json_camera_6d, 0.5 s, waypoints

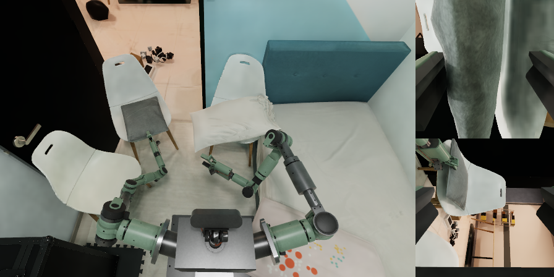R -33 121 1289, -82 -43 38, -7 -58 -81, 74. L -449 -28 1658, -44 -76 47, 0 53 85, 59. Camera 1353, -1 -55 -83
{"right": {"position": [-0.033, 0.121, 1.289], "rotation": [-0.567, 0.690, -0.450, -0.070, -0.585, -0.808], "gripper": 0.074}, "left": {"position": [-0.449, -0.028, 1.658], "rotation": [0.898, -0.374, 0.231, 0.001, 0.526, 0.851], "gripper": 0.059}}

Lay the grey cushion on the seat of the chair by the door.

{"right": {"position": [-0.032, 0.121, 1.289], "rotation": [-0.567, 0.690, -0.449, -0.071, -0.585, -0.808], "gripper": 0.075}, "left": {"position": [-0.449, -0.028, 1.658], "rotation": [0.898, -0.374, 0.231, 0.001, 0.526, 0.851], "gripper": 0.075}}
